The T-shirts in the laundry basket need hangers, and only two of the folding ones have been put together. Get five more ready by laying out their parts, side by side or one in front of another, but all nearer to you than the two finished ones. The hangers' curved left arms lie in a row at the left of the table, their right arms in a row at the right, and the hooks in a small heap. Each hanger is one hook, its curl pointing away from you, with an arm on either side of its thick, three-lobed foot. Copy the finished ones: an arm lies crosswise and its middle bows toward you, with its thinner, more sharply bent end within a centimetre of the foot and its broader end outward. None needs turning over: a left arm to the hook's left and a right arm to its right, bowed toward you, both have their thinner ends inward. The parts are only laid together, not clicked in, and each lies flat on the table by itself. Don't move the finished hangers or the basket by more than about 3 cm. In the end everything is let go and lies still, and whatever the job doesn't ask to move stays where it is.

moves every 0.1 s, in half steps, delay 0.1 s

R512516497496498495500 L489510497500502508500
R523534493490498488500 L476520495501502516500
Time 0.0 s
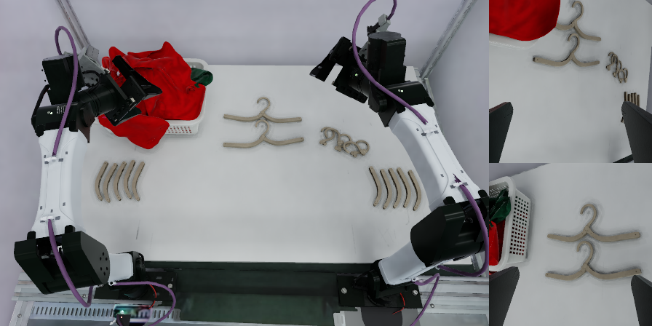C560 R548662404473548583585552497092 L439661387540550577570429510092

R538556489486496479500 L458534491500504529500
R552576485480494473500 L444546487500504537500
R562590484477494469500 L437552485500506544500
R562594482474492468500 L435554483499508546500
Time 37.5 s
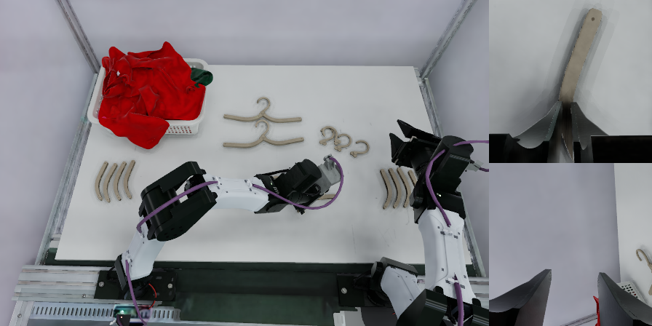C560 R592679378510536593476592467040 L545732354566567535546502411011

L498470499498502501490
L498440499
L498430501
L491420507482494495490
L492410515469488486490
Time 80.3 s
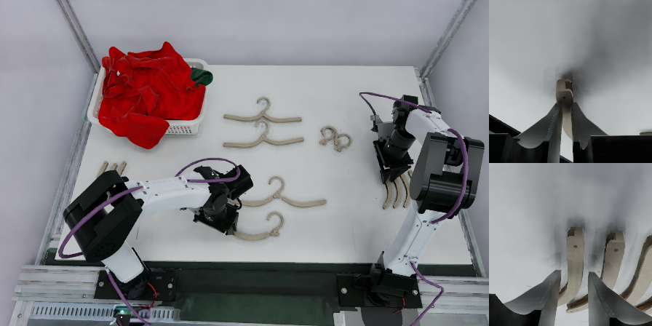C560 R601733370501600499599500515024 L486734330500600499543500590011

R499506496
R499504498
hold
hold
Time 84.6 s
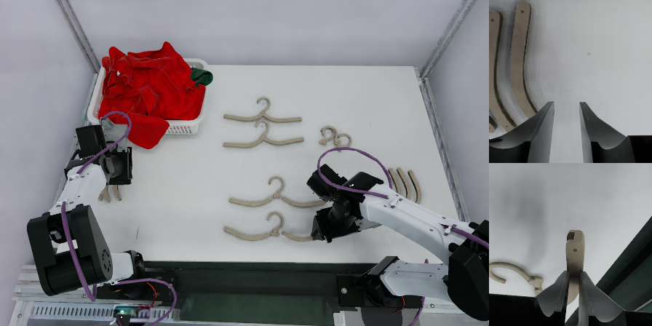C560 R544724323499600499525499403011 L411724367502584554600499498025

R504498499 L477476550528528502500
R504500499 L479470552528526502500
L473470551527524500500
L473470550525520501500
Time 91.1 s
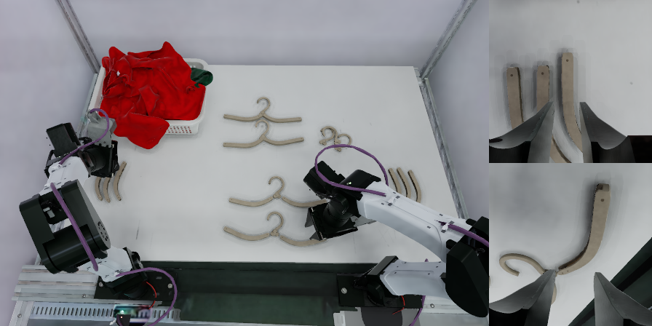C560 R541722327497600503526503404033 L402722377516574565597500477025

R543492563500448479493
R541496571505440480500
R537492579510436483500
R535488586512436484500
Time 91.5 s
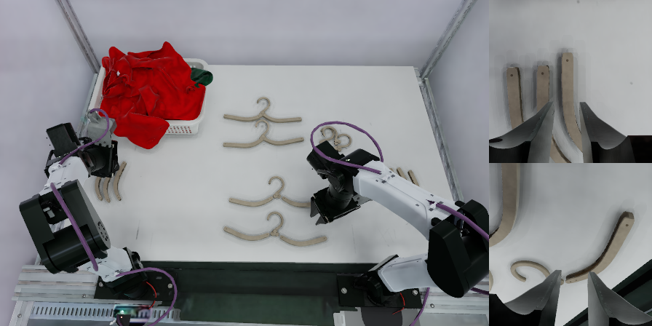C560 R545721334503600501541499409024 L402722377516574565597500477025

R534490590514436483500
R533490593516434483500
R533490594518434484500
R532490597519436486500
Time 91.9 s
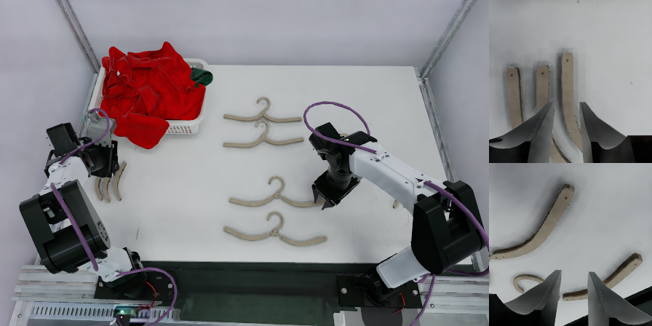C560 R550720346508600505567498425024 L402722377515574565597500477025

R533488601521436488500
R534488603521438488500
R532488605521436488500
R531488608522438490500
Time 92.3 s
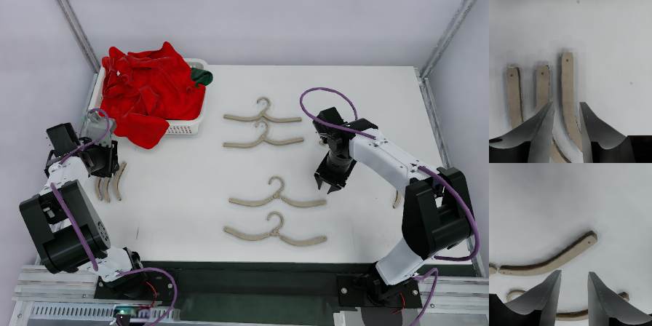C560 R553720358509599513584499446024 L402722377515574565597500477025

R531488608524438489500
R531486608524438491500
R529484608525438493500
R526484611526438495500
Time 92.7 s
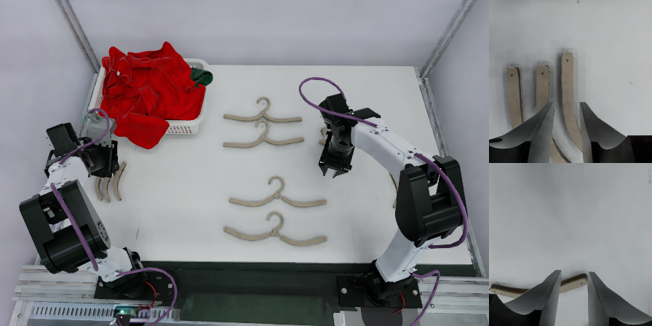C560 R557720371507597521596499470024 L402722377515574565597500477025

R522484612527436499500
R520484613527436499500
R520484613525436501500
R519484615528436502500
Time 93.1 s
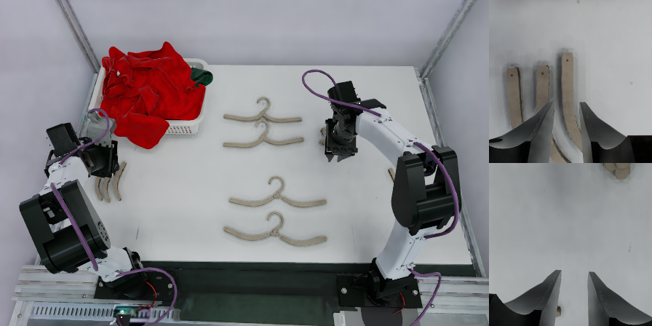C560 R561720383501596529600500497024 L402722377515574565597500477025

R518488613526436503500
R518490612526436505500
R514488606526440505500
R511488597527444507500
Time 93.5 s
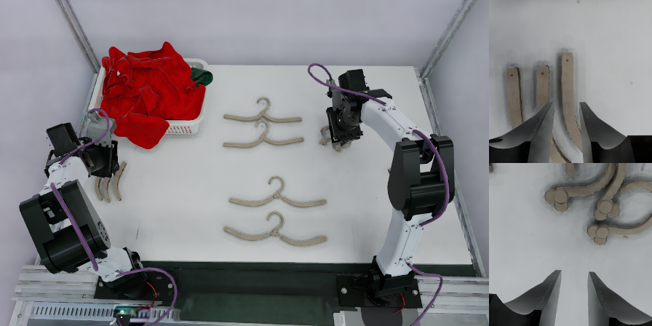C560 R564721395493594533598501520024 L402722377516574565597500477025

R510484585524452505500
R504482565520464505500
R503482560520470505500
R500482552518474505500
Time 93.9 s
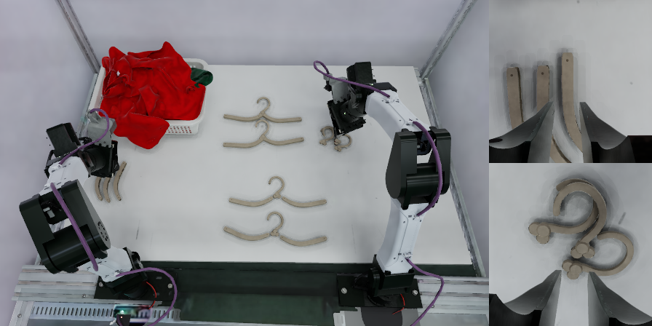C560 R567723404483592536592502540024 L402722377516574565597500477025

R502484551516476506500
R506484550516480506500
R505484546514480504500
R505484540514482504500
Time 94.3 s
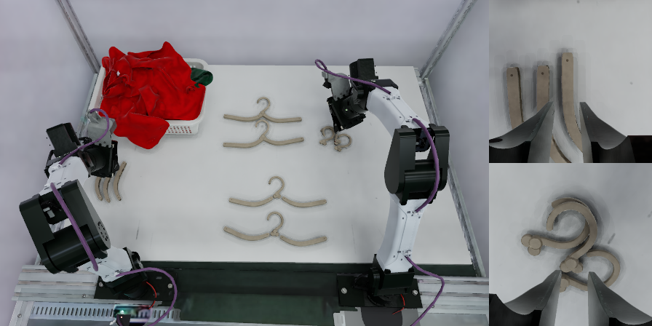C560 R567723409478590537587502549024 L402722377516574565597500477025

R503484541512482505500
R503486532512484505500
R504486528509488504500
R504486520507492504500
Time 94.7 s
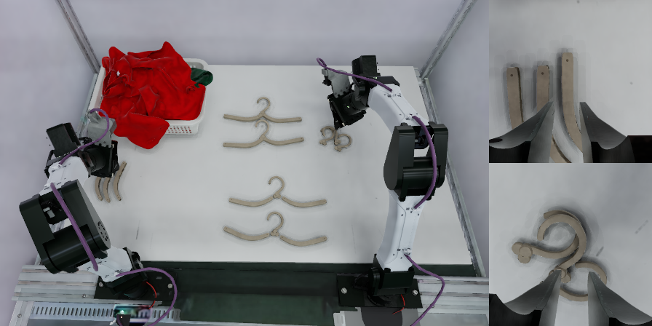C560 R568723413474589537584501555024 L402722377516574565597500477025

R501484518507494502500
R501484518507494502500
R503486518507496502500
R503488516507496502500
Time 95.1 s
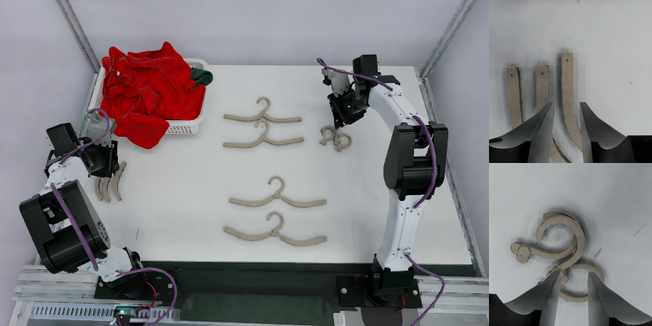C560 R568722413473589538582501557024 L402722377516574565597500477025

R503492510
R500496506
R497498505
R497498505
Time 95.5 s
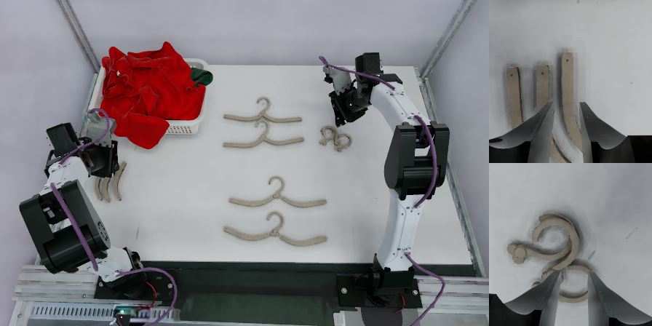C560 R568721414472588539582501558024 L402722377516574565597500477025

hold
hold
hold
hold
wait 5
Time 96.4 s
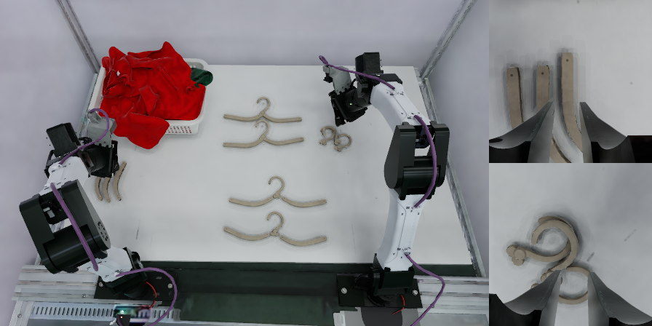C560 R568721415471587539582501558024 L402722377516574565597500477025

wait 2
R496518501
R495532504
R493542504500502500500
R496546499
R496544493
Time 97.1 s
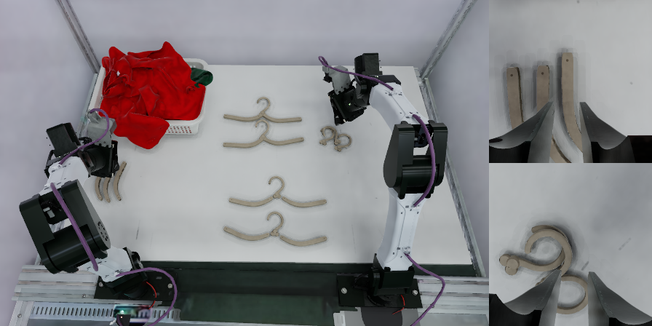C560 R568723417471587541582500558024 L402722377516574565597500477025

R495538491
R495530491
R497524488
R496520487
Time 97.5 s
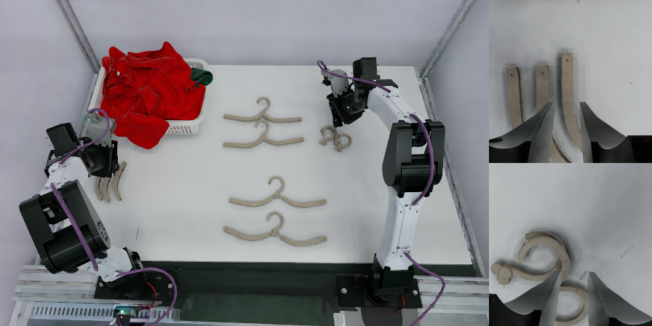C560 R568727418471586542582499558024 L402722377516574565597500477025

R496518485
R495518483494502500500
R497518482494502500500
R496514485494502500500
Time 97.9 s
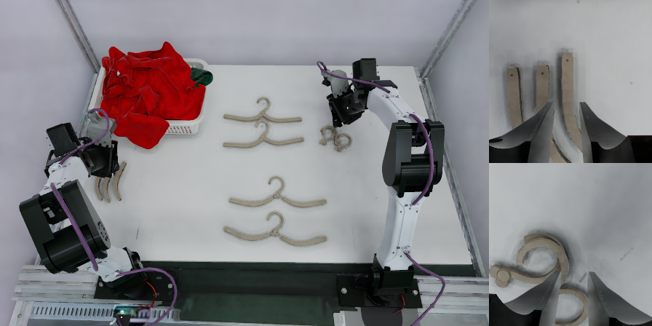C560 R568728417471586541582499558024 L402722377516574565597500477025

R498506492
hold
hold
hold
